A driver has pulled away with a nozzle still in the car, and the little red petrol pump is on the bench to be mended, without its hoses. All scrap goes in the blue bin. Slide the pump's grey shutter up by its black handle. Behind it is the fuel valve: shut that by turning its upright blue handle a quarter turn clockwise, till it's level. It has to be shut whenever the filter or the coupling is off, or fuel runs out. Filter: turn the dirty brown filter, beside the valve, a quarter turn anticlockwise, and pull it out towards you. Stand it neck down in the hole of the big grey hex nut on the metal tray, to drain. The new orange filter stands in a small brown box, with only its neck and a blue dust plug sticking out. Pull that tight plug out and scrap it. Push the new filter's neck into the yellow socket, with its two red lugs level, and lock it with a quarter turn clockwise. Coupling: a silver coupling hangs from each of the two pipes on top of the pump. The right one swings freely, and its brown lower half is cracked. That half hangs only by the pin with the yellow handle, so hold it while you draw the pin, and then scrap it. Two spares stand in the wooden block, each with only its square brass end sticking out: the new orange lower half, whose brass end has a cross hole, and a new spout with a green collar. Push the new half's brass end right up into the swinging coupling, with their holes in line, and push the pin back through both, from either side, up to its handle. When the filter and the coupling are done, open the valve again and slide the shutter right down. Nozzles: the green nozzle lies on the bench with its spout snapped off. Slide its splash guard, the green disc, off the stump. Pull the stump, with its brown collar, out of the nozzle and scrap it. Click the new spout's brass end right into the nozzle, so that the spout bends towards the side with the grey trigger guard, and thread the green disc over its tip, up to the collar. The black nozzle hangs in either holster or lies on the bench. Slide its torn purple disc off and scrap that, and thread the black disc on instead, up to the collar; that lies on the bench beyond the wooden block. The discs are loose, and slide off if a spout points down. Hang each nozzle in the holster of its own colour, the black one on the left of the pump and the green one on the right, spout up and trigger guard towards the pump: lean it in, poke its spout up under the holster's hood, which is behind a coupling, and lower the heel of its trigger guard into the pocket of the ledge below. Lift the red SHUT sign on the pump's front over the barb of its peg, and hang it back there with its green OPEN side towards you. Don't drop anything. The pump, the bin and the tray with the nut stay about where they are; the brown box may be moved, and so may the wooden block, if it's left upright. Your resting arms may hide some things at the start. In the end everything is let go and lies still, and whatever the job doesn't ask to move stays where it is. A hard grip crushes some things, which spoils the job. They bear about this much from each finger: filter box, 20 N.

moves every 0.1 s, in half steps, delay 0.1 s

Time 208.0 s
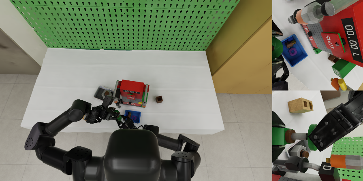C565 R473762315429533562568507573028e595742254 L471743320551579532572481433044e377705264

R576502500
R546502498
R526502497 L494528500504510500490
R520500495 L488558499506518502490
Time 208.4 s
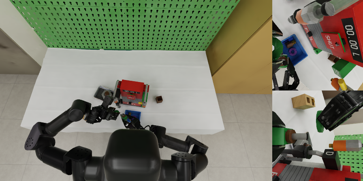C565 R483762315430534563568506573028e603737251 L471744321553578532570482431044e377706262

R524502497 L482572493506520502490
R514502499 L484572493506520502490
R506502498 L484574491504520502490
L486574491504522500490
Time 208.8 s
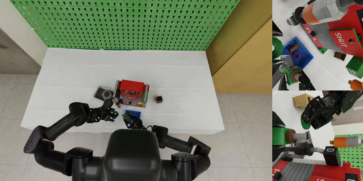C565 R486762315430534563568506573028e606735250 L467760322557577528557488418044e375707256

L487576487504522502490
L485578487504520502490
L484576491504520502490
L482578491502520502490
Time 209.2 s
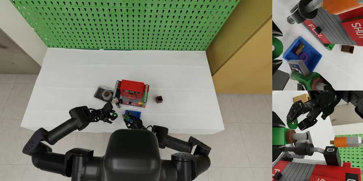C565 R486762315430534563568507573028e606735250 L465773322559577524545493411044e375708253

L484578491504520500490
L486576493506520500490
L496578492504520500490
L504576496504520500490
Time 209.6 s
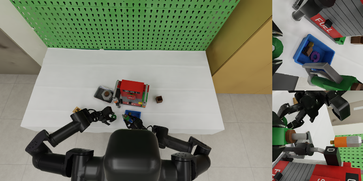C565 R486762315430534563568507573028e606735249 L461788322562577518530498405044e376712252

L508554496502514500490
L520542501502510500490
L530538508504508500490
L528530503502506498490
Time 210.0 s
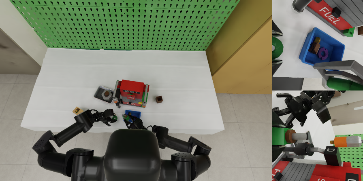C565 R486762315430534563568507573028e606735249 L464799322562577514522500402044e380719253

L518526503
L510526503
L508524500
L506520500
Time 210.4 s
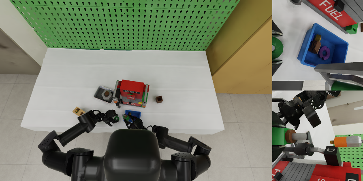C565 R486762315430534563568507573028e606735249 L466804322563577514521501402044e382723254

L504518498
L504516498
L504516498
L504516498
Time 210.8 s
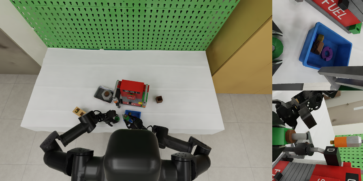C565 R486762315430534563568507573028e606735249 L466807322563577514521501402044e384725254

L504516496
L504510496
L504504496
hold
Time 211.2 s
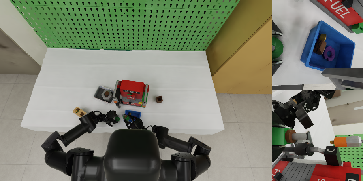C565 R486762315430534563568507573028e606735249 L466809322563577514521501402044e385726254

hold
L502500498500502500514
L500500500500502500514
L500498502500500500512
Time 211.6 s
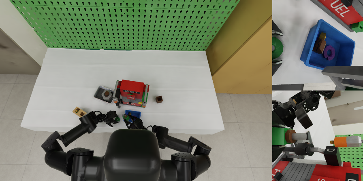C565 R486762315430534563568507573028e606735249 L467809322563576513520500402053e385726254

hold
hold
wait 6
L494472498
L488442493500500504500
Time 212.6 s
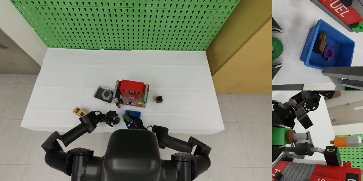C565 R486762315430534563568507573028e606735249 L467807321563576513520500402056e383724254

L484432497
L494430496501494510493
L498430494499490518493
L511424491501492518495
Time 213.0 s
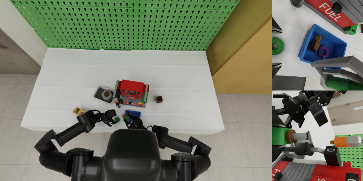C565 R486762315430534563568507573028e606735249 L465794319556582514525500403051e380718255

L508450500503496510500
L508450498501496510493
L504440492499492516493
L518420497503492516495
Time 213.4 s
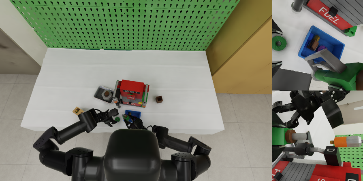C565 R486762315430534563568507573028e606735249 L465783317545588516530502405045e381718259

L514446501503494510500
R487506509506492506490 L518444503503496510492
R475514521509484511490 L510438495499492516492
R473524527509482511490 L522418499503492514495
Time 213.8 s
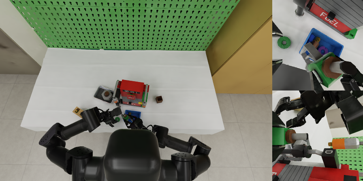C565 R483764317423527558561508579028e604736250 L468772314536592517534504406037e386718269

R481512519508490506490 L501436510503492514500e507414589
R483514519508490506490 L500420506501490520492e519400599
R471512521511484511490 L500406506503486526492e525378601
R472520529511484511490 L504396504503484528495e529360598
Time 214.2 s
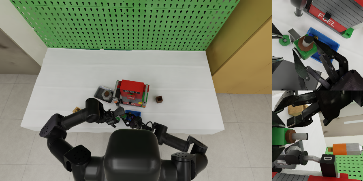C565 R479766320417519552554506584028e601738252 L470765312529594517537505407031e389708280

R481512519508490506490 L498412508503486524500e524376573
R475516513510488509490 L487440517503488518500e514406545
R464518504513478513490 L489474521505494510500e503448516
R476520505508486506490 L495494510
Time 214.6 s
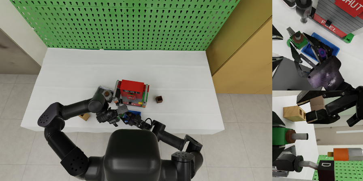C565 R473769322410509542542504591028e595742254 L470754313518597519541510410030e391694289

R484512495506494504490
R483504481506492506490
R485510475504492504490
R489510481504494502490 Le496478500
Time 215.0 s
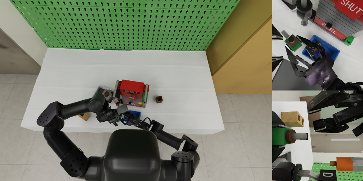C565 R471771320407504538538501593028e591744255 L470754313517597519541511410030e391691290

R489508485502496502490 Le496474500
R489504485502496504490 L496498504
R489504483502494504490
R491508485
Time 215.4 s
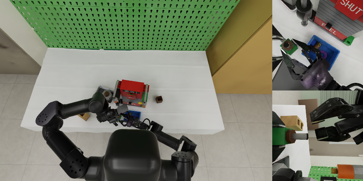C565 R469772317406501535535501594028e589745255 L470754314517597519542511410030e391689290

R493506488502496502490 Le496476498
R494502492 Le496478498
R496502498 L498496502
R496500498
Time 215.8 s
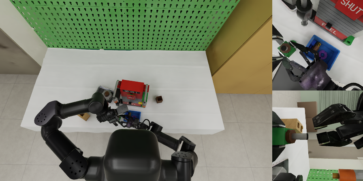C565 R469772316406500533533500594028e588746254 L470754314517597520542511410030e391687290

R496500498
R496500498
R496500498
hold
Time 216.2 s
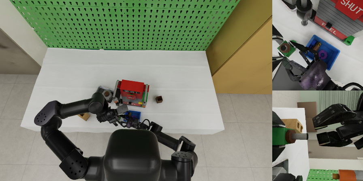C565 R468772316406500533533500594028e588746254 L470754313517597519542510410030e391687290

hold
hold
L506526504
L510546509
L510540499
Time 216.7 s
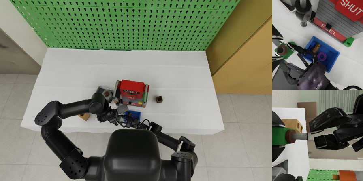C565 R468772316406500533533500594028e588746254 L470758315517596520542512410030e391688290

L508526496
L506520500e504496504
L504512498e502490502
hold
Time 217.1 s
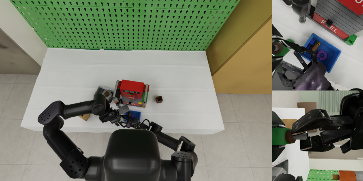C565 R468772316406500533533500594028e588746254 L471762315517597519542510410030e392690291

hold
hold
L502500500498500500469
L502500500498500500469
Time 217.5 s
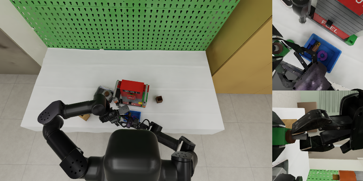C565 R468772316406500533533500594028e588746254 L471762315517597519542510410018e392690291

L500500500500500500482
L500500500500500500489
L500500500500500500489
L500500500500500500489
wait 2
L502486500
L504470498
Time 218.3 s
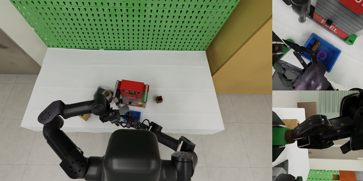C565 R468772316405499533533500595028e588746254 L471761315517597519542510410011e392689291

L506460500
L508458500
L504474504
L500492504
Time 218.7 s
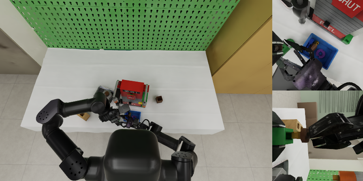C565 R468772316405500533533500595028e588746254 L473754314518597519542510410011e393685292

hold
Le500490500
R517506477500506498490
R532514454498510498490
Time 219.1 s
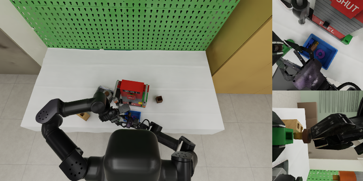C565 R469772315406500535535499594028e589745253 L472754314517597519542510410011e393684292

R538524434496510498490
R522516453498506498490
R524512455498506498490 L516514505498492492490
R537510450498510498490 L532526510497486482490
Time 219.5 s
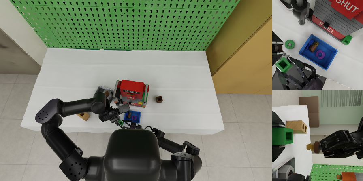C565 R476775306409502542542500591028e596744245 L474755315519596520544510411011e393685292

R543518436496510498490 L534534508495484480490
R526512455496506500490 L520522503497490488490
R534504468496510498490 L522526501497490488490
R554494471496516498490 L536530510497486480490
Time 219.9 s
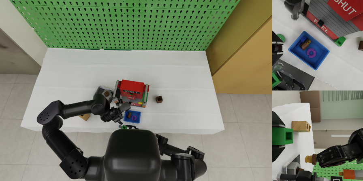C565 R483777298413504549549501587028e602741238 L480760318528594521553503415011e391691290

R558498465496514496490 L536534504495486480490
R559490477496516496490 L534534506495484480490
R565480489496518498490e540462462 L536536506495484480490
R564480493496518498490e538460466 L534538506495484480490
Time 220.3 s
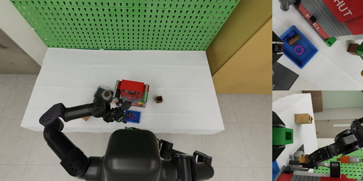C565 R497775294420507559559501580028e610734232 L488766320540589523561492421011e391697288

R566478497496520496490 L534536506495484480490
R566474501496518496490 L532536506495484482490
R566476503496518496490 L534538506495486482490
R542486500496510498490 L522526499497492488490
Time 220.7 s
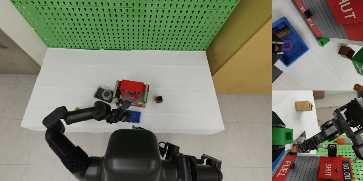C565 R511770295430511571571501570028e618724228 L495773323550582527568481430011e391705285

R540484500496510498490 L522528497497492488490
R556476505498516498490 L534530506497488482490
R566474503496518496490 L536538502495486480490
R542486500496512498490 L522528497495492488490
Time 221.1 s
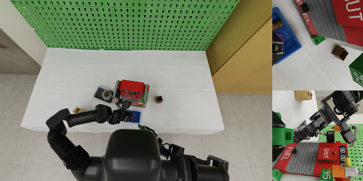C565 R522765297439514578579500562028e623716227 L501778324557576531571472436011e392710283

R540484500498512498490 L518530495494494492490
R556478503496516498490 L526534505499490488490
R562476503496516496490 L526540499497490488490
R542486502498510498490 L516532493496496492490
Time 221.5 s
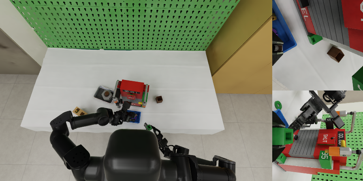C565 R532762298447517583584500554028e626709228 L504784326560572533573466441011e394715282

R514494499 L510534497498498496490
L506538498
L506538494
L506524496498500498490
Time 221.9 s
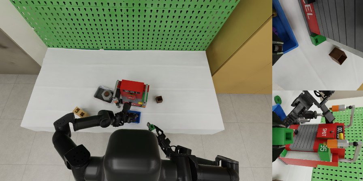C565 R534761298448517584585500552028e627706228 L505790326561572534573465442011e395719281

L504518496
L502520496
L504520496
L504518496
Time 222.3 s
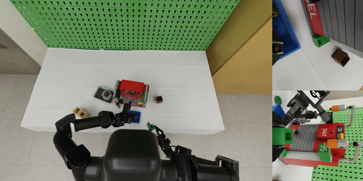C565 R534761298448517584585500552028e627706228 L505794326561571534573464442011e396720281

L504516496
L502516496
L504516496
L504510498
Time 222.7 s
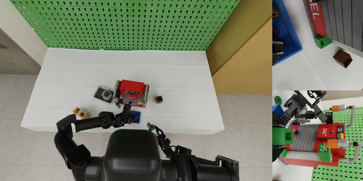C565 R534761298448517584585500552028e627706228 L505797326561571534573464442011e397721281

L504504496
L502500498500502500514
L502500498500502500514
L502500498500500500512e500508494
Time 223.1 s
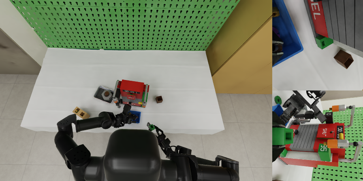C565 R534761298448517584585500552028e627706228 L506797325561571534573464442020e397722281

Le500508494
hold
hold
hold
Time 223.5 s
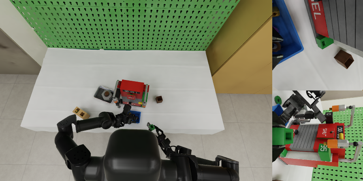C565 R534761298448517584585500552028e627706228 L506797325561571534573464442024e397723280

hold
hold
hold
hold
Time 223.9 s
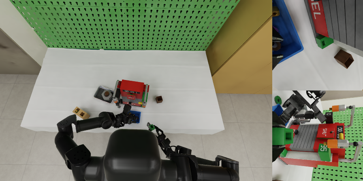C565 R534761298448517584585500552028e627706228 L506797325561571534573464442024e397722280

L498460500
L496418500
L472420509508488502500
L446446507510478505500
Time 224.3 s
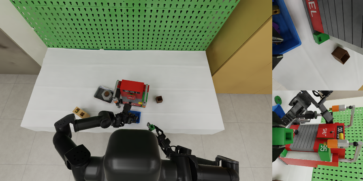C565 R534761298448517584585500552028e627706228 L504786325559571537576466444024e393719279

L430480492508472506500
L424494494508470508500
L446504489504480506500
L446504491504480506500
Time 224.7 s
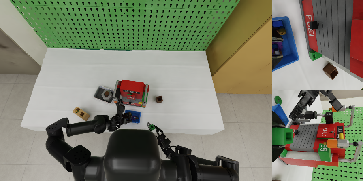C565 R534761298448517584585500552028e627706228 L490782325547571552587474458024e386716271

L432502492508472508500
L444506489506478506500e480500461
L447508485504480506500
L432502492506472506500
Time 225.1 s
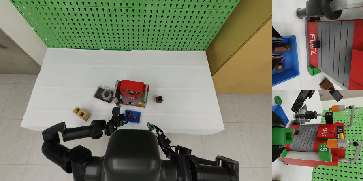C565 R534761298448517584585500552028e627706228 L480782324535570562593480471024e382715265

L446502493504480504500
L444506489504480506500
L430502492508472508500
L447506487504480506500
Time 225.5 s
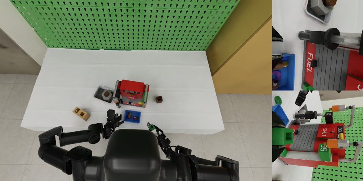C565 R534761298448517584585500552028e627706228 L467781324519567571598485487024e380714260

L449508487504480506500
L432502492508472508500
L447506487502480506500
L447506487502480506500
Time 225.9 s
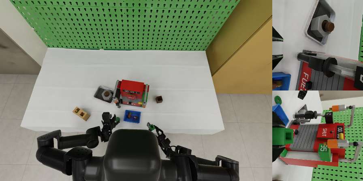C565 R534761298448517584585500552028e627706228 L457782323505565576599490502024e378714256

L432502492508472508500
L446506491506480506500
L444508489504480506500
L428502492508472508500
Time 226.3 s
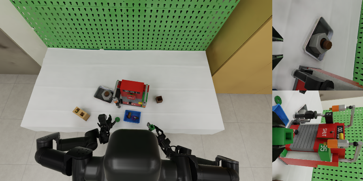C565 R534761298448517584585500552028e627706228 L445781322489560579598494518024e377714253

L446506491504480508500
L446508489504480508500e499508480
L430502492508472508500e499510478
L444506491504478506500
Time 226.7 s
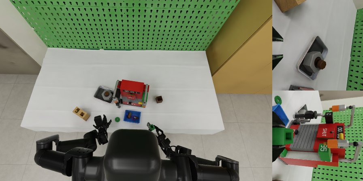C565 R534761298448517584585500552028e627706228 L432780321472555578594498535024e377715251

L448504495506478506500
L432498500510472507500
L450502499506480506500
L448502503506480506500
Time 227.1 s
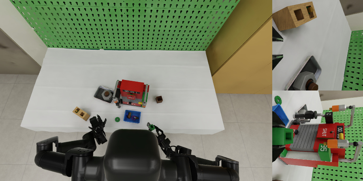C565 R534761298448517584585500552028e627706228 L421781320457550575587501549024e377717248

L433498509508474506500
L444504499504478506500
L444510497504476506500e519540439
L434508507506472508500
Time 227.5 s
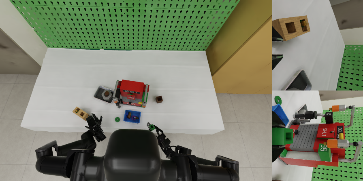C565 R534761298448517584585500552028e627706228 L411779323444543570578501562024e380722240

L444508503504476506500
L445504509506478506500
L443502515508476506500
L445500515506478506500
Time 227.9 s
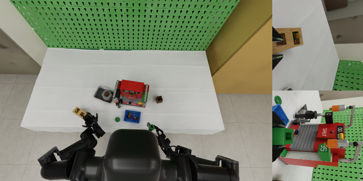C565 R534761298448517584585500552028e627706228 L399780325430537561566501575024e384729233

L470502506502486502500
L476500507504490502500e525526479
L472500507504488504500e529530479
L470504504502488502500
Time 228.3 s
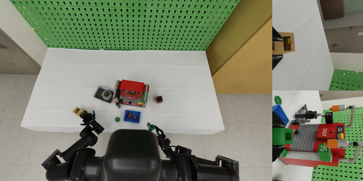C565 R534761298448517584585500552028e627706228 L393779327424534556559501580024e389734230

L478502505502490502500
L482500507502492502500e527524485
L483498509504494502500e535528478
L482502501502492500500
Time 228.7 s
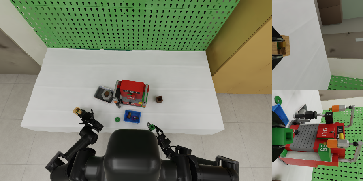C565 R534761298448517584585500552028e627706228 L389779329421531552555500583024e394739228

L484504501500492500500
L486500503502494500500e531522488
L490500503e527520485
L494506496
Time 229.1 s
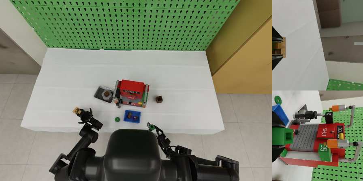C565 R534761298448517584585500552028e627706228 L387779329419531550552499585024e398742226

hold
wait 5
L479516511
L459532522
L455526524e522516505
